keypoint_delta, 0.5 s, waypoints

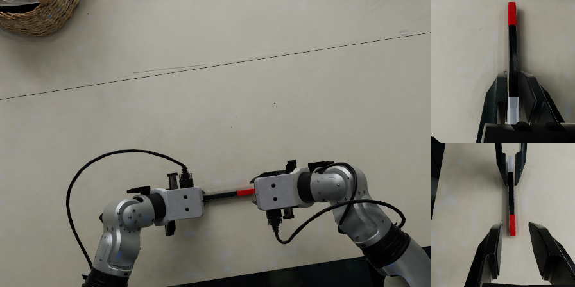R 72 787 -44, -69 71 -10, -13 1 99, 30. L -27 840 -60, 70 71 9, 14 -1 -99, 15. Camera 853, 0 100 5, 100 0 0

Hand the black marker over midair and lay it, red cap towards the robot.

R500500500501500496500500504 L512481502499500514503500485
